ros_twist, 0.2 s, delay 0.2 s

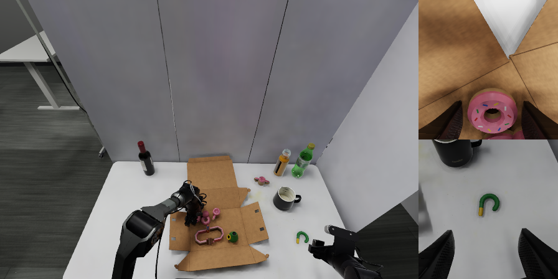R 190 -355 216, 61 -12 -78, -24 -97 -3, 55. L 359 101 20, -2 -7 -100, 93 -38 1, 52. Camera -46 32 945, 71 2 -71, 3 -100 1

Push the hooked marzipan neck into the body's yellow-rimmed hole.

right_twist: {linear: {x: 0.029, y: -0.006, z: -0.047}, angular: {x: 0.40, y: 0.29, z: -0.37}}
right_gripper: {position: 0.040}
left_twist: {linear: {x: 0.002, y: 0.017, z: 0.091}, angular: {x: 0.00, y: -0.01, z: -0.02}}
left_gripper: {position: 0.051}
